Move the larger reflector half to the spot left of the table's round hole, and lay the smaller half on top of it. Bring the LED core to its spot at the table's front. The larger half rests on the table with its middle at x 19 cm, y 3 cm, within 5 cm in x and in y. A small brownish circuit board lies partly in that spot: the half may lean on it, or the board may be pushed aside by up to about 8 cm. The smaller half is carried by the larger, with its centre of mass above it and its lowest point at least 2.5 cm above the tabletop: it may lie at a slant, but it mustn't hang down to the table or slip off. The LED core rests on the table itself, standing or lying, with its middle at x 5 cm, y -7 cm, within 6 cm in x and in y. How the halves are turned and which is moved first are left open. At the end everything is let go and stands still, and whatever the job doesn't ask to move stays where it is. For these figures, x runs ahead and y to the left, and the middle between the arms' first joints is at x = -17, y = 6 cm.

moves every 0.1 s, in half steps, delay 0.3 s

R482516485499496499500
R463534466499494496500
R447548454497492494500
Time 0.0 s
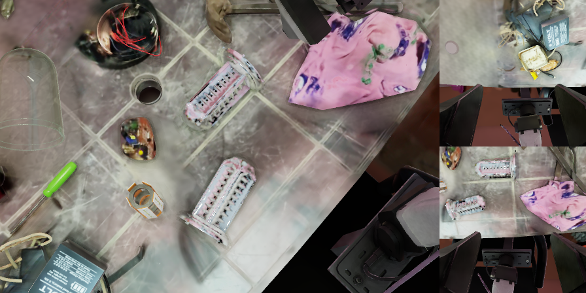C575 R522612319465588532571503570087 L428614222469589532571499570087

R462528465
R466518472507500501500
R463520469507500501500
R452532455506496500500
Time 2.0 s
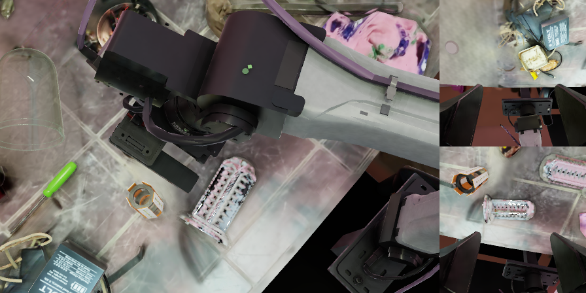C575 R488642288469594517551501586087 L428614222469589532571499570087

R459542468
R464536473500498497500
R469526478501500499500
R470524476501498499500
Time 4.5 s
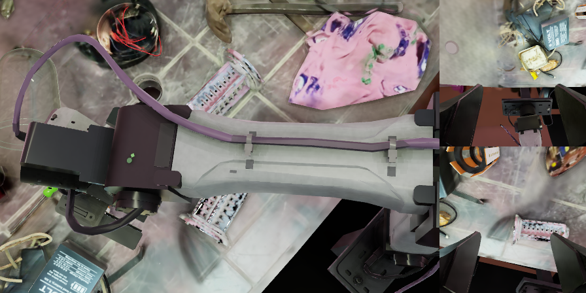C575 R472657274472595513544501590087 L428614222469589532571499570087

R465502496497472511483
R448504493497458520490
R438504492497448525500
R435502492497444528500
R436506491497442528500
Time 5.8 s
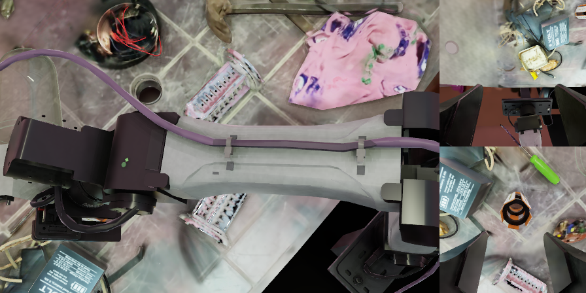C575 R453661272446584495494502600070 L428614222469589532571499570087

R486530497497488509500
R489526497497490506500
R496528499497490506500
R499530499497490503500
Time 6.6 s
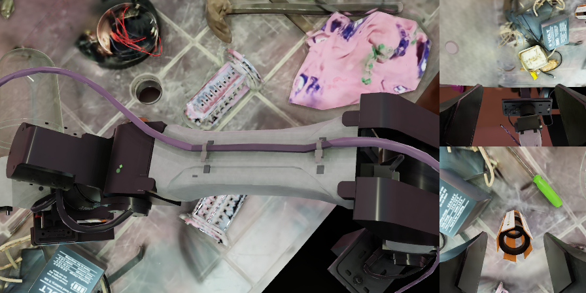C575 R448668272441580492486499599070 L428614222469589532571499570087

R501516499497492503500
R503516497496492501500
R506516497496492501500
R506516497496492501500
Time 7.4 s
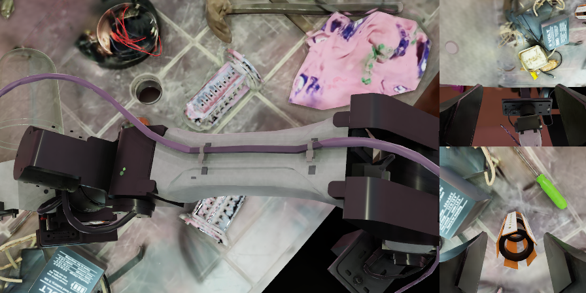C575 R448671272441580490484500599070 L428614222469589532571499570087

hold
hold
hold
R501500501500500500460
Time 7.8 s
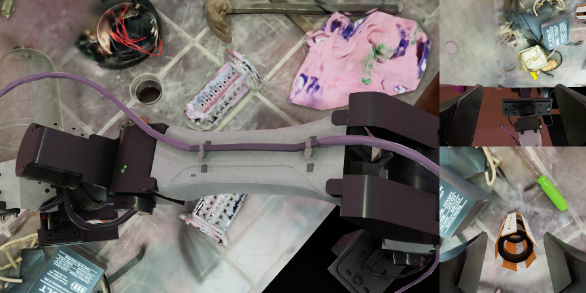C575 R448671272440579489483501598070 L428614222469589532571499570087

R501500501500500500460
R501500501500500500460
R501500499500500500463
R501500499500500500463
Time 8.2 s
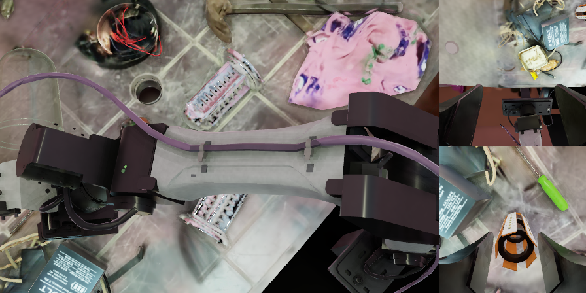C575 R448672272440579489482501598047 L428614222469589532571499570087

R501500499500500500463
R501464499
R501430499
R501396499
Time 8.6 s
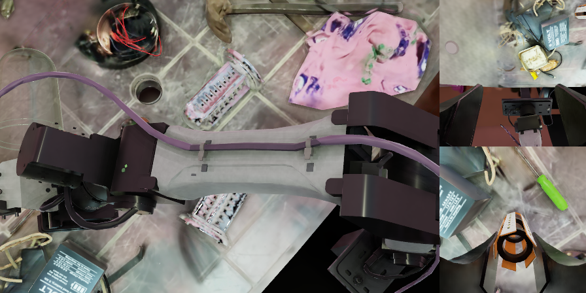C575 R448672272440579489482501598038 L428614222469589532571499570087

R500364500
R501384499
R511418497
R517450497
R514462497
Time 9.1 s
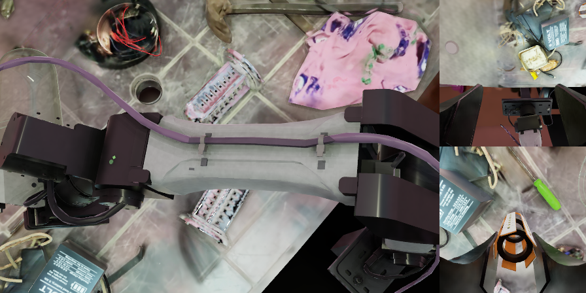C575 R446663272441580489482501598038 L428614222469589532571499570087

R507458499
R504456499
R500456500501500507490
R497460500501500507490
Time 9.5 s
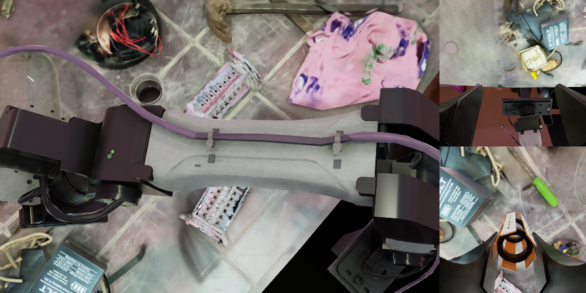C575 R448660272442581488482502598038 L428614222469589532571499570087

R497476500
R500496500
R501508499
R500510500
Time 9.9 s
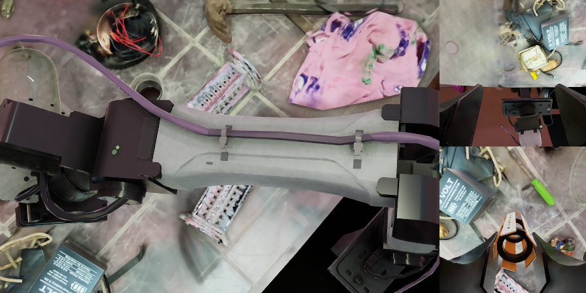C575 R448654272440579489482501598038 L428614222469589532571499570087

R500508500
R500508500
R500508500
R500508500
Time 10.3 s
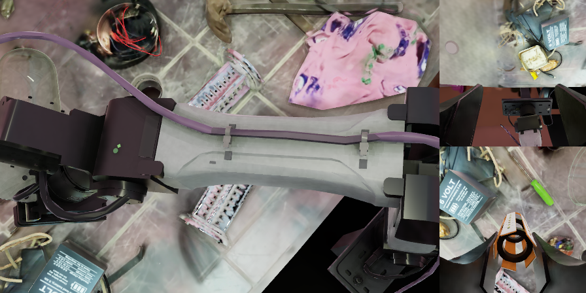C575 R448653272440579489482501598038 L428614222469589532571499570087

R500508500
R500508500
R499508501
R527498507500498500490
R555486510500496500490
R581478512500494500490
R565466511500494503490
R568472508499492504490
R578490507497490500490
R598506509497490497490
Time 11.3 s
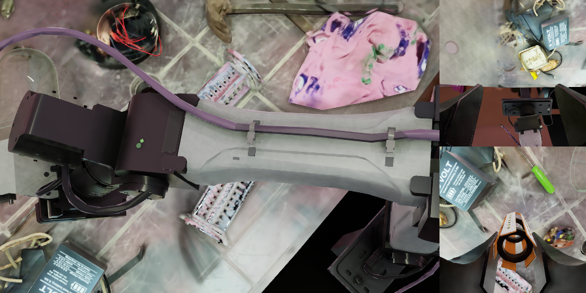C575 R455653273441580489482500598038 L428614222469589532571499570087

R575500507497490497490
R572496504497490500490
R576498502497488500490
R596508505497488497490
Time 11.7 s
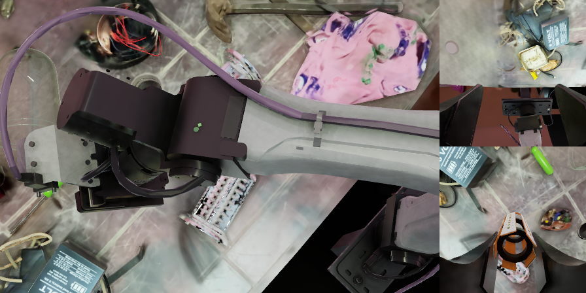C575 R467650276441579488479500598038 L428614222469589532571499570087

R576504502497490497490
R576502500497488500490
R581506498496488499490
R599510502496488496490
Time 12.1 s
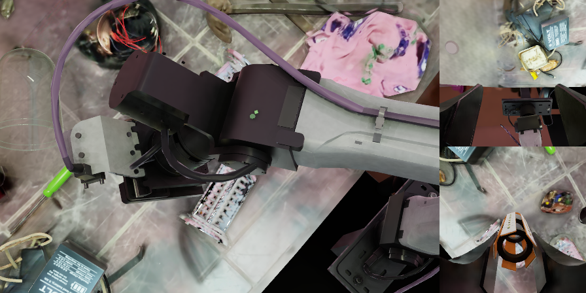C575 R478649279440579486477499597038 L428614222469589532571499570087

R576506497496488496490
R576508494496486496490
R583512492496486496490
R602516497494486494490
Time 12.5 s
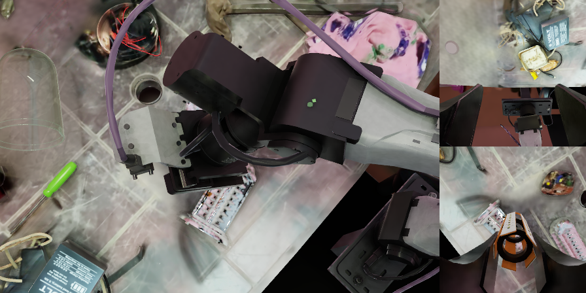C575 R489648281440579485474498597038 L428614222469589532571499570087

R582510491494488497490
R578516487493484496490
R582526485491482494490
R598534489491484494490
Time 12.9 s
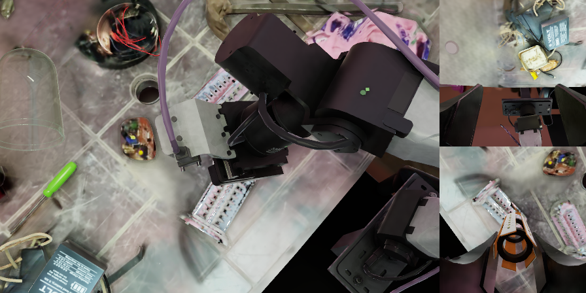C575 R501648284440579485472497596038 L428614222469589532571499570087

R575526484491484497490
R554546474490482499490
R534566472490482499490
R531580474490484499490
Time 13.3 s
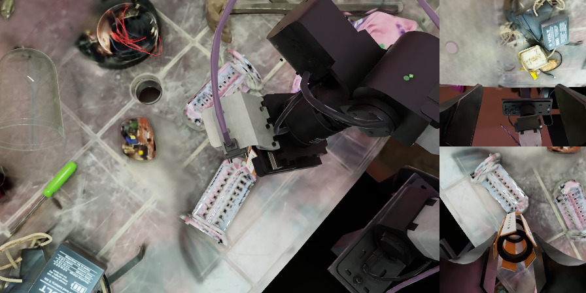C575 R512650287441580484470496595038 L428614222469589532571499570087

R521562484494488503490
R504546493499490507490
R494538494500492508490
R493536493499494507490
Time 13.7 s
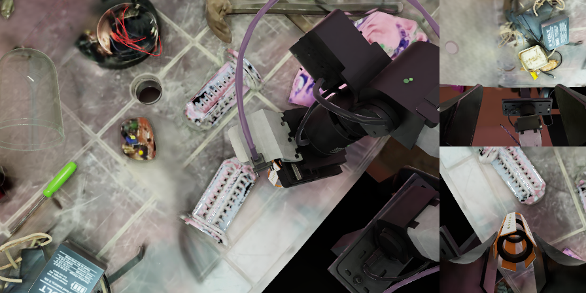C575 R520660285446581478464502593038 L428614222469589532571499570087

R493532493496494507490
R493526493496496507490
R494524492494496506490
R497526492494498503490
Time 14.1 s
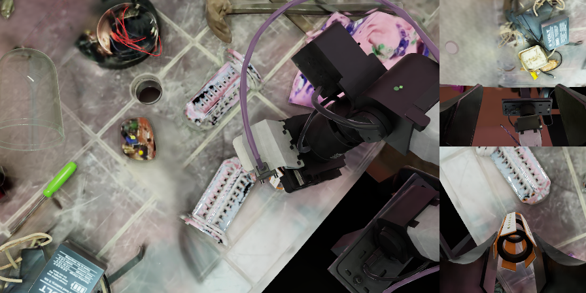C575 R520666285446581477461500592038 L428614222469589532571499570087

R499526490493498501490
R500528489493498501490
R500522489493500501490
R500516489493500501490
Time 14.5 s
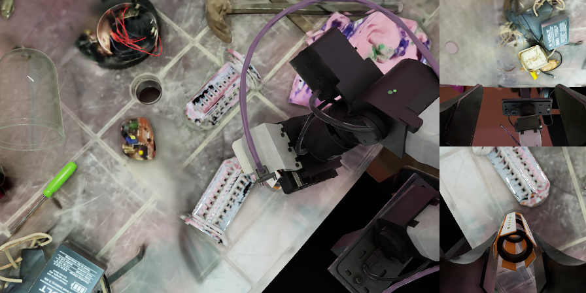C575 R520669285445580477460498591038 L428614222469589532571499570087

R500512489493500501490
R501512487493500501490
R503512486492500500490
R503512486492500500490
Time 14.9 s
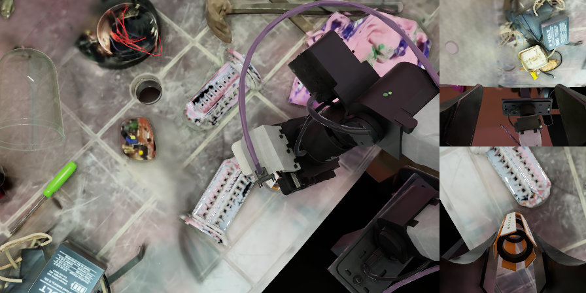C575 R519671285445580478459498591038 L428614222469589532571499570087

R501508487493500501490
R500504492493500501490
R501504493
R503504494
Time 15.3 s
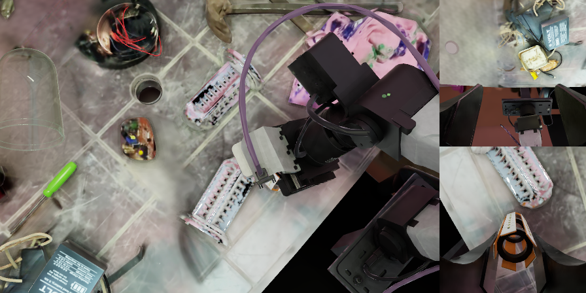C575 R519671285444580477459498591038 L428614222469589532571499570087

R503504494
R503504494
R504504496
R504504496
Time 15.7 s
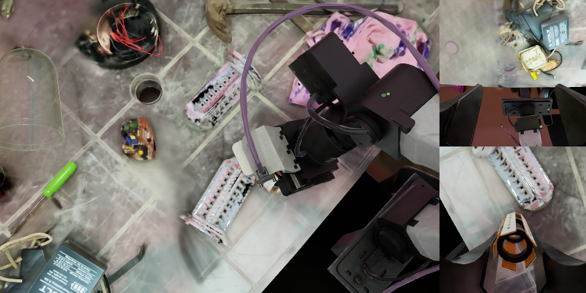C575 R519671285443579475459499591038 L428614222469589532571499570087

R504504496
R503504497
R503504497
R503502497
hold
R503504497
R501504499
R501504499
R501502499
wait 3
R501502499500500500540
R501502499500500500540
R501502499501500499540
R493488510506500503512
R492484511507500504509
R492484511507500504500
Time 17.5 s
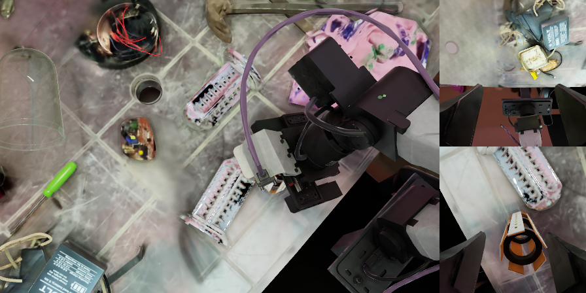C575 R520674283445579473459503591077 L428614222469589532571499570087

R492486511507500504500
R492486511506500503500
R493488510
R496448507
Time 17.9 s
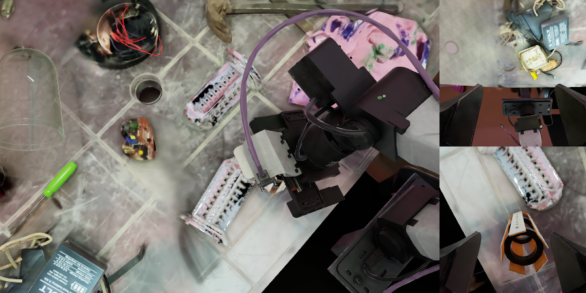C575 R520674283445579473459503591087 L428614222469589532571499570087

R501410501
R501380504508492491500
R507378499508486480500
R501422510505482472500
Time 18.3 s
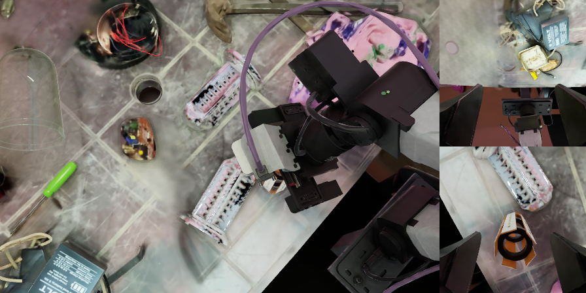C575 R518668285442578476459498591087 L428614222469589532571499570087

R493466527503484466500
R489498540501486465500
R479510547504484467500
R471510555508482472500
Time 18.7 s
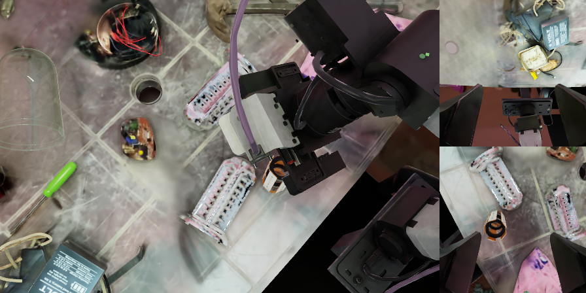C575 R513646290443580480454489588087 L428614222469589532571499570087

R466512560511482474500
R464522562511482474500
R466528562510480473500
R465532561508480474500
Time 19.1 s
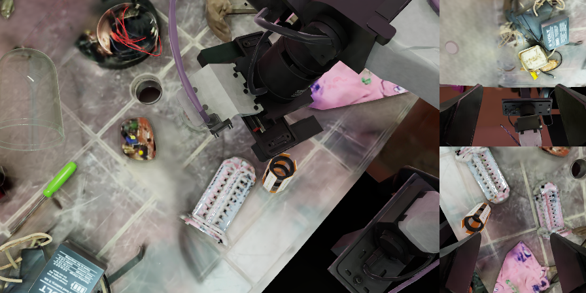C575 R506645299454586479447493585087 L428614222469589532571499570087

R473552552508480474500
R482572541507480473500
R487580533507480473500
R490562527508484480500
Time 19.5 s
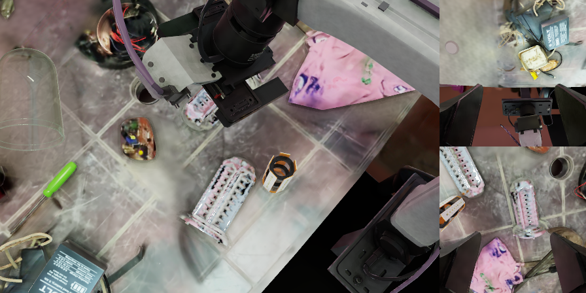C575 R497646310463591481440492580087 L428614222469589532571499570087

R489556526508484486500
R492550523508486489500
R492556520507488487500
R493556516507488487500
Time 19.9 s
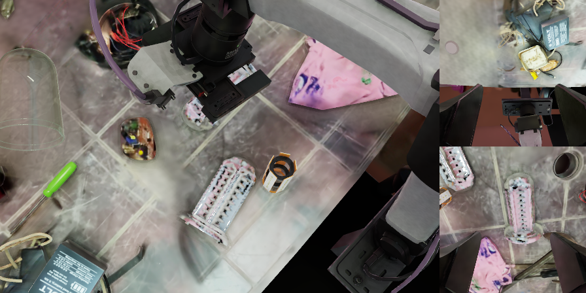C575 R495656314473594480434498575087 L428614222469589532571499570087

R497552511506490489500
R500548508504490487500
R506552506501492487500
R507554504500492486500
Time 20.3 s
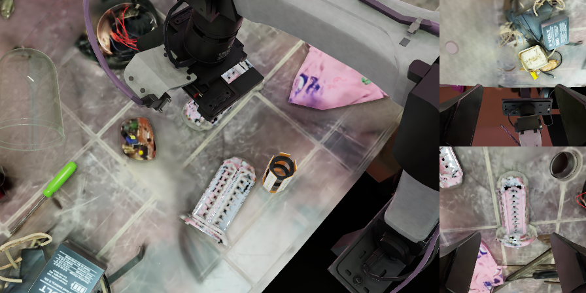C575 R493660317476595482431496572087 L428614222469589532571499570087

R509554503500492486500
R510554501500492486500
R511548497500494486500
R513544496497494486500
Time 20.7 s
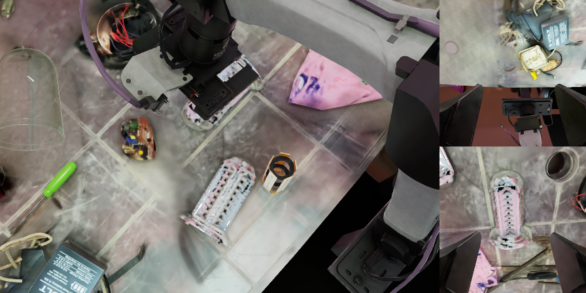C575 R491662319477596484429495570087 L428614222469589532571499570087

R514540494497496486500
R514540494497496486500
R514538494499496487500
R514536494499496487500
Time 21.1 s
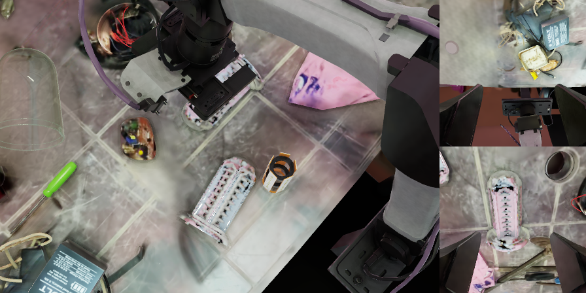C575 R491664319478596484428495569087 L428614222469589532571499570087

R513532493497496489500
R508520497499498493500
R504508499
hold
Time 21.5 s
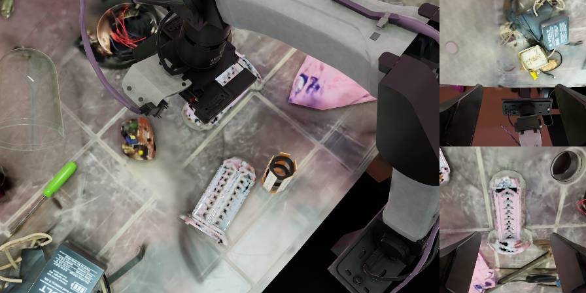C575 R492667319481597483427498569087 L428614222469589532571499570087

hold
hold
hold
R503528497
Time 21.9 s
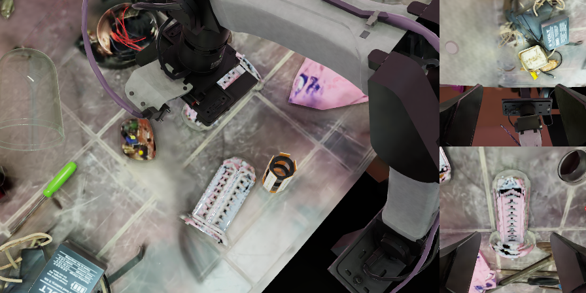C575 R493669318484597483427500568087 L428614222469589532571499570087

R504552496
R504564496500502500500
R494548503
R489540509503502506500
R489536509
R492534506
